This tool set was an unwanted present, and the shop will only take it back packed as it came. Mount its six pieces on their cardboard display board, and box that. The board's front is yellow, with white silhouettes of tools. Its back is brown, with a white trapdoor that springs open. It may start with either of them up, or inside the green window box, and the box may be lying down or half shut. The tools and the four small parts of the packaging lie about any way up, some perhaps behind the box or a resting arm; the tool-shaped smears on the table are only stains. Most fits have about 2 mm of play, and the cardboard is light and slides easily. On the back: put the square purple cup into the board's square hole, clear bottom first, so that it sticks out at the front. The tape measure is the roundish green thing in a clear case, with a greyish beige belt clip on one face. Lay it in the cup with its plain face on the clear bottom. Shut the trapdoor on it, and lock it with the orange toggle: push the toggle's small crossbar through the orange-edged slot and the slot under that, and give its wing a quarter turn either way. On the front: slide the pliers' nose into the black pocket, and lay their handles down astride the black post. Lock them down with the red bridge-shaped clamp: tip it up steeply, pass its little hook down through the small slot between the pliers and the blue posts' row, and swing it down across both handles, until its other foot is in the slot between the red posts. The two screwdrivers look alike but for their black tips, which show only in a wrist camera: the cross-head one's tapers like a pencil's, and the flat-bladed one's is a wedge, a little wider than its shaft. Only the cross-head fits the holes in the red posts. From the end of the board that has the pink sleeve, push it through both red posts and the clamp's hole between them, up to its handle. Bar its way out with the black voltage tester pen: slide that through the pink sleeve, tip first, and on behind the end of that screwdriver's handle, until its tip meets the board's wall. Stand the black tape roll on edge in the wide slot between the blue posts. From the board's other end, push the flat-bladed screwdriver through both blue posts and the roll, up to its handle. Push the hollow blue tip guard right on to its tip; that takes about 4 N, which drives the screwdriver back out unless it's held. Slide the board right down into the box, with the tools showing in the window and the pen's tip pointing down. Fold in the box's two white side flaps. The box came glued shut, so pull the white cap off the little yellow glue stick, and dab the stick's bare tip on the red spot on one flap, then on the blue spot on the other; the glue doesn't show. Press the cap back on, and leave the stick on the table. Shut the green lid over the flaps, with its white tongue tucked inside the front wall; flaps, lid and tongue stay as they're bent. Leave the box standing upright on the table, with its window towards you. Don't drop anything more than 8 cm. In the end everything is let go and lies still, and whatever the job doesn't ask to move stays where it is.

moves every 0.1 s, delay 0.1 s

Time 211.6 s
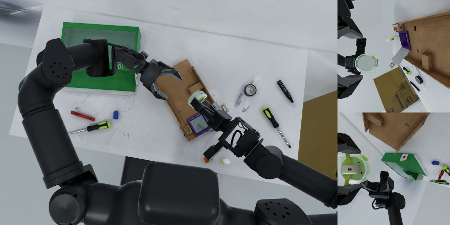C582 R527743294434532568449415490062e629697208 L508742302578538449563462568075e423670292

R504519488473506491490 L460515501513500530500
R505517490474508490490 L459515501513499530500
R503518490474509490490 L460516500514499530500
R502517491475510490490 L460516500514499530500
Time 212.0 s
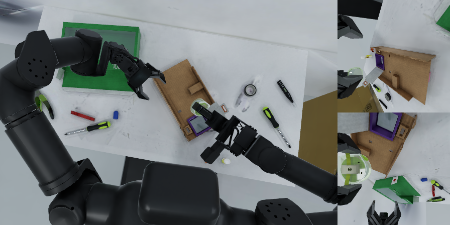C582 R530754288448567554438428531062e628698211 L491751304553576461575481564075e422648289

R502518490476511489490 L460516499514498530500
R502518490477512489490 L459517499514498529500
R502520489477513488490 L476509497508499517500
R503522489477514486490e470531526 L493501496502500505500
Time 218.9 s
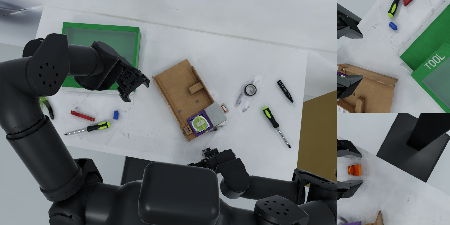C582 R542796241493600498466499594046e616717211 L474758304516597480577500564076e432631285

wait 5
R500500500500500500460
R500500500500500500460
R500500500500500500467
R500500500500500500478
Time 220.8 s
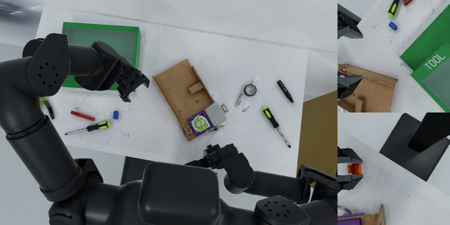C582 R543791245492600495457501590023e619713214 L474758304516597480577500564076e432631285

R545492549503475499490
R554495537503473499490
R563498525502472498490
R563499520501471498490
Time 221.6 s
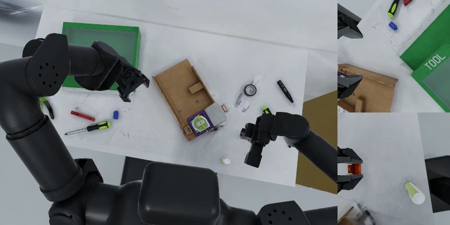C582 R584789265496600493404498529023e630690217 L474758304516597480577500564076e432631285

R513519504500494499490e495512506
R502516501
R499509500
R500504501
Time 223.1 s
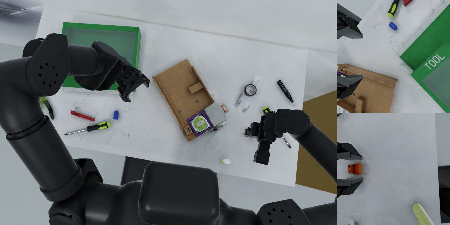C582 R589796267498600493402499522038e629693218 L474758304516597480577500564076e432631285

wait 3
R500499499509500498500
R500498499519500496500
R499496493521500496500
R497496492521499496500
R496498490521499496500
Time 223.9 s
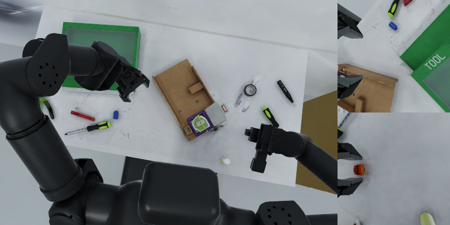C582 R590795269504598521402500521038e631689209 L474758304516597480577500564076e432631285

R496500489520500497500
R497501489519500497500
R498502489520500496500
R498503490510500498500
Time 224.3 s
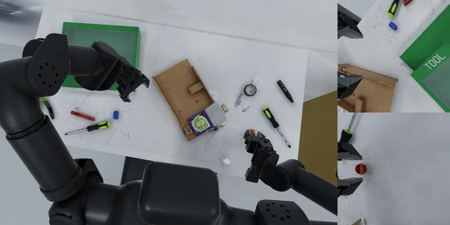C582 R590793268510585552402499521038e632687200 L474758304516597480577500564076e432631285

R498505489
hold
hold
hold
R501500501500500500462
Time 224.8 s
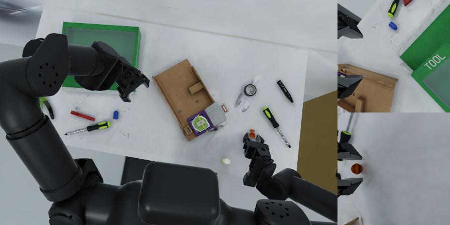C582 R589795265511582556402499520038e632688198 L474758304516597480577500564076e432631285

R501500501500500500462
R500499501500500500474
R501499501500500499478
R501500501501500499478
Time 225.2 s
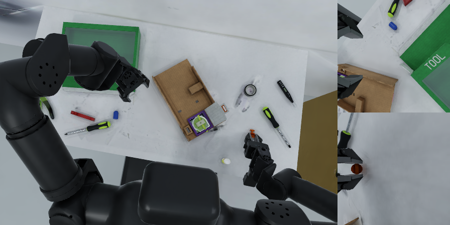C582 R589795265511582556402499521023e632688198 L474758304516597480577500564076e432631285

R500500501501500500478
hold
hold
hold
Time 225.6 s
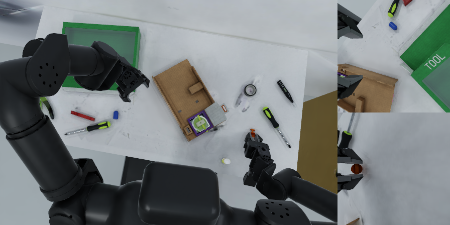C582 R589794266511582556402499520023e632687198 L474758304516597480577500564076e432631285

hold
R499482500499501501490
R497464502498502503490
R490462516492507511490
R483469526486511519490
R479470536485513521490
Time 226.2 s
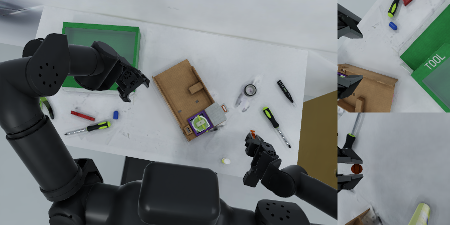C582 R586785266504590544405490530023e633682198 L474758304516597480577500564076e432631285

R481474536484515520490
R481477537483515518490
R482478535481515516490
R481478534479515515490
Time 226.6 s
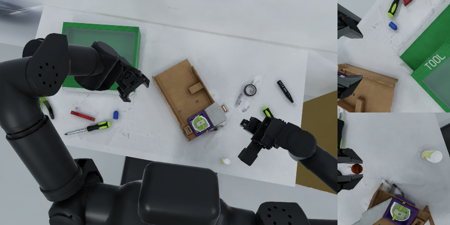C582 R576776277483597518420476555023e632684208 L474758304516597480577500564076e432631285

R480479533478515514490
R480480533477515512490
R480481532476515510490e480525538
R475482523480513508490e481522530
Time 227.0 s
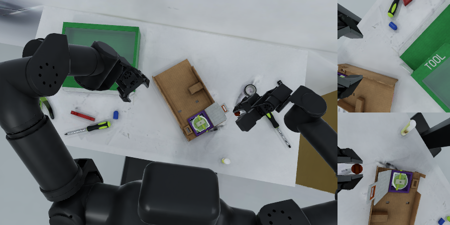C582 R568768288466593489440487579023e627692223 L474758304516597480577500564076e432631285

R469483513483511507490
R468488497491505503490
R469491489
R468493482
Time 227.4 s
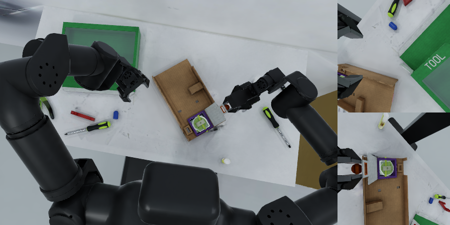C582 R556763291457587476451500587023e622698231 L474758304516597480577500564076e432631285

R469496481
R469500480
R467503480
R467507479
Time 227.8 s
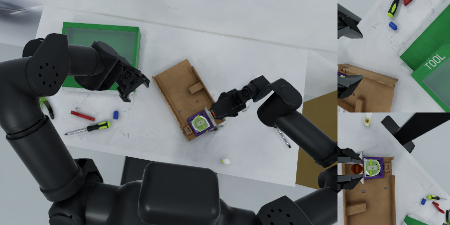C582 R543762284457587477451499587023e621700231 L474758304516597480577500564076e432631285

R468509480
R473513482e490518500
R476516484e489518499
R482519488
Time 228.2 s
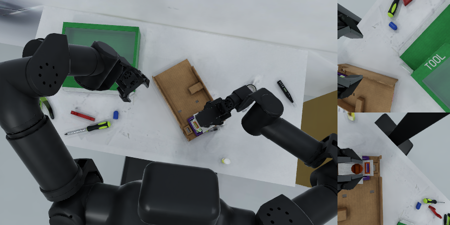C582 R531767277457587476451499587023e617705232 L474758304516597480577500564076e432631285

R487520491
R491522493
R492522494
R495513496
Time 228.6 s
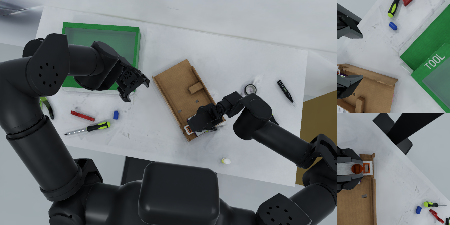C582 R527775274457587476451499587023e615709232 L474758304516597480577500564076e432631285

R498504497
hold
hold
R498501499
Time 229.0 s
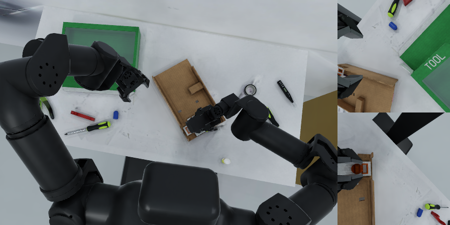C582 R526777273457587476450500587023e614711232 L474758304516597480577500564076e432631285

R496501498
R495501497
R496501497
R496501497
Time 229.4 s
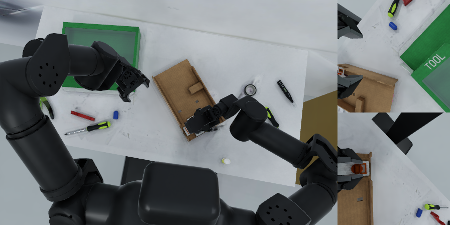C582 R525777273457587476450499587023e613711232 L474758304516597480577500564076e432631285

R495501497500500501490
R494501497
R496501497
R496502497
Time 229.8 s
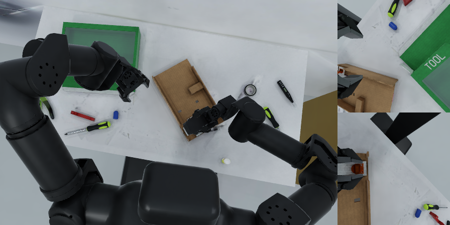C582 R523778272456587476451499587023e613712232 L474758304516597480577500564076e432631285

R497504498
R497504498
R499505499
R500505500
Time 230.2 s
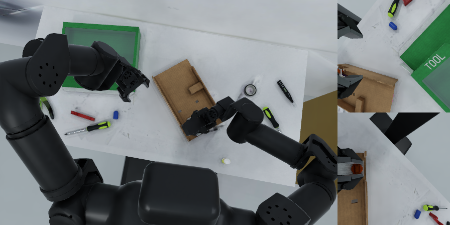C582 R522779271456587476451499587023e612713232 L474758304516597480577500564076e432631285

R500505500
R500505500
R500505499
R500504499
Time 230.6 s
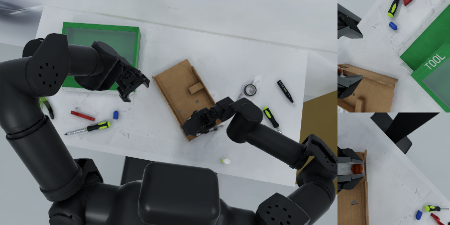C582 R522781271456587476451499587023e612713232 L474758304516597480577500564076e432631285

R499505500
R499506500
R500505499
R500504499
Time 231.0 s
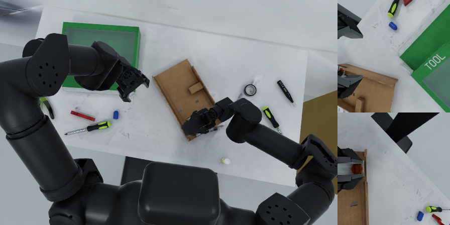C582 R522783271456587476451499587023e611714232 L474758304516597480577500564076e432631285

R500505500
R500500500
R500500500
R500500500
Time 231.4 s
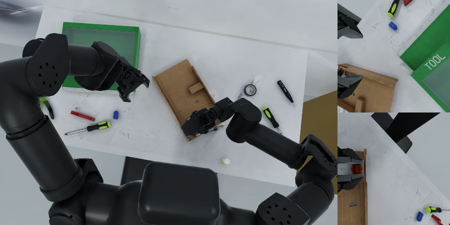C582 R522783271456586476450499587023e611714232 L474758304516597480577500564076e432631285

hold
R500500499500512500490
R500501499500525500490
R502501497499530501490
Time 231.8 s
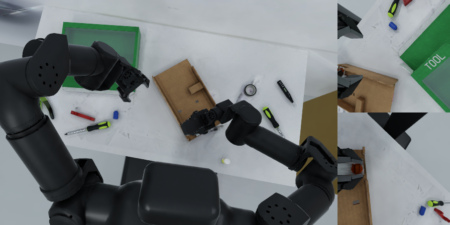C582 R521783272453587482462498592023e612715230 L474758304516597480577500564076e432631285

R501501497499530501490
R501501496499530500490
R501501496499530500490
R500501496499530500490
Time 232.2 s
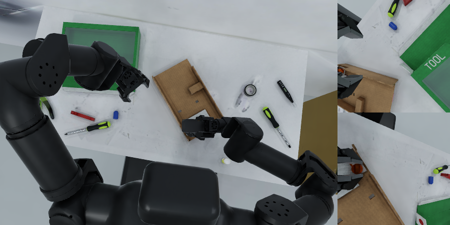C582 R522783272449586505506498600023e612720219 L474758304516597480577500564076e432631285

R500501496499530500490
R500501496499530501490
R500501496499530501490
R500501496499530501490
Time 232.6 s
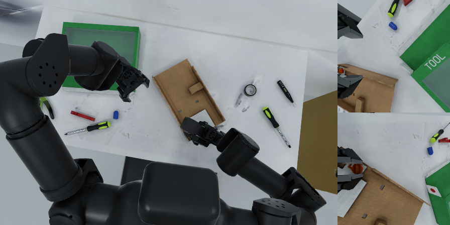C582 R522783272456586526548497588023e601730205 L474758304516597480577500564076e432631285

R499501496499531502490
R499501496498531502490e434519453
R499501496498531501490
R498501496499518501490
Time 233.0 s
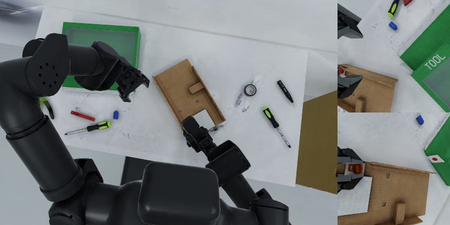C582 R522783272474586545584498554023e578740187 L474758304516597480577500564076e432631285

R498501495499505502490
R502501499
hold
hold
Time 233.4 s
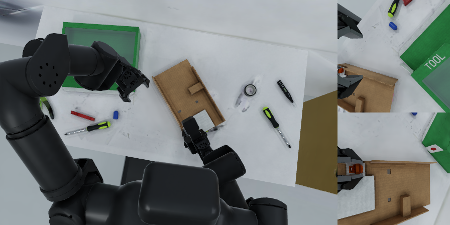C582 R521783271475586545587499550023e570740182 L474758304516597480577500564076e432631285

hold
R501501500499500500515 L507502497499486496460
R501501500499500499515 L513504495498472492460
R501501500500500499513 L514505492495468491460
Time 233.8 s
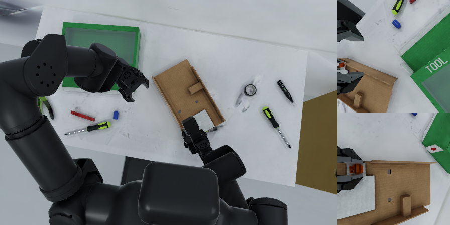C582 R522784271475586544587500550028e570740181 L476758303523596483567498575056e430632284

R499498502 L514504491494468492474
R504481501510499506500 L514504491492468493486
R509463500518499512500 L515504491491469494494
R522467496515494520500 L515505492490469495500
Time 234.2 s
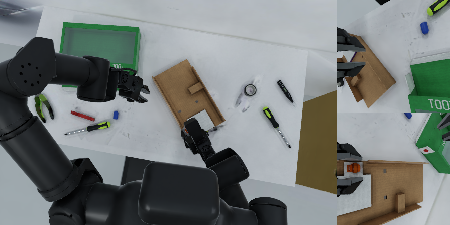C582 R522778272469579553586500551036e574737176 L482760301540591490523501597022e423636284

R530476498511488526500 L515505491488469496500
R548482504508488526500 L515505492487469498500
R551484505504489527500 L515505492486470499500
R556482508498493528500 L515505491486470500500
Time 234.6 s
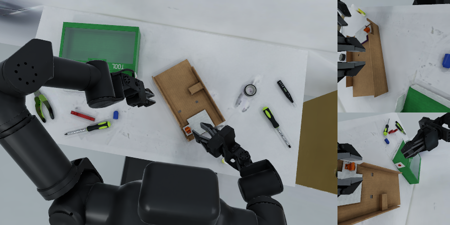C582 R531765272431549553570525567036e588725162 L488762298548588495476518595021e420640285

R557480510492495529500 L514505492486470501500
R554477513486499526500 L515504491486470503500
R550478513480502523500 L514505492486470504500
R542479511476503519500 L515505491486471505500
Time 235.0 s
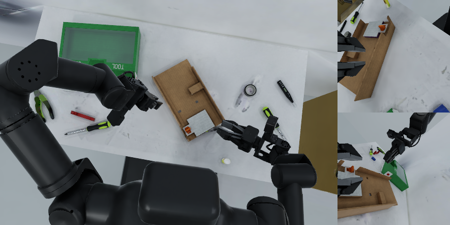C582 R552757273413523543547562563036e595726168 L494764295546589500436534569021e421645287

R538482510473504517500 L514505492487471506500
R533482510472505515500 L515504492488471508500
R531483510472506514500 L514504492488471509500
R528483509472506514500 L515504491490471510500
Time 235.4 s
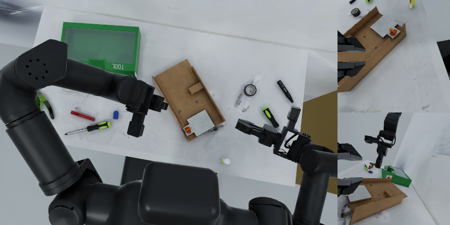C582 R565750275410517539529592526036e602727181 L499766293536593501410534526021e424649290

R526483510471506514500e547466520 L514505491491471511500
R520493504478504509500e543464508 L514504490492471512500
R516498503485503505500e532471503 L514504491493471514500
R509503501493501501500e519481500 L515503490495472515500
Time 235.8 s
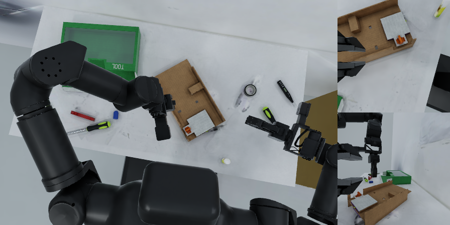C582 R572744278410514540515599500036e610722188 L503768290517599501404517478021e431655293

R500504498 L516503491496472515500
R499503498 L512501494498485508500
R499501500e503496499 L507500498500497501500
Re503496499 Le498504500
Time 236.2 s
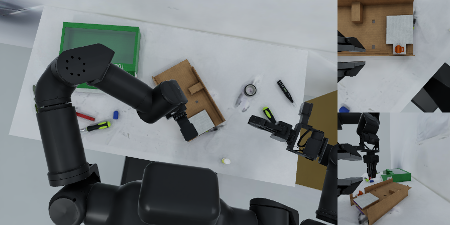C582 R574745278410516540515599495036e615718188 L507769287501600499413500451021e443661296

hold
hold
hold
hold
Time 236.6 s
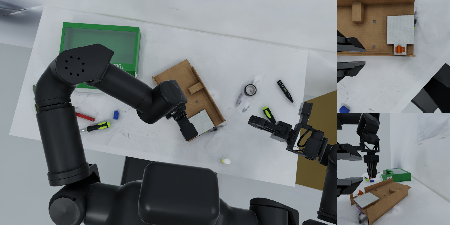C582 R573746278410516540515599495036e615717188 L507769288500600500413500450021e443663297

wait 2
L502514500
L503528500500501499500
L501533499
L499530499
L500527500
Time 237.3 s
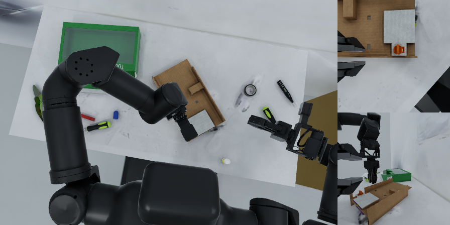C582 R573746278410516540515599495036e615717188 L508779288502600500413501451021e445668297

L500525500e502523499
L499515500e499516499
L499506499
hold
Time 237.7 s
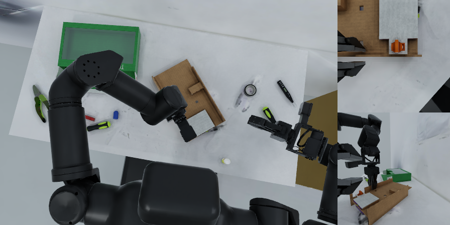C582 R573746278410516540515599495036e615717188 L508787287501600499413501451021e446675297

hold
hold
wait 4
R500500500500500500483 L500500500500500500480
R500500500500500500483 L500500499500500500480
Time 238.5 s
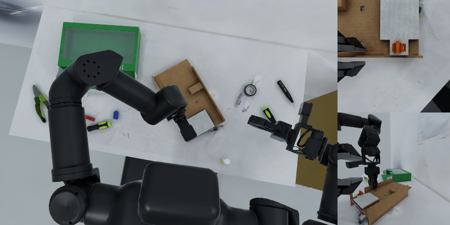C582 R573746278410516540515599495032e615717188 L508787288501600500413501451012e446675297

R500500500500500500488 L500500499500500500489
hold
hold
hold
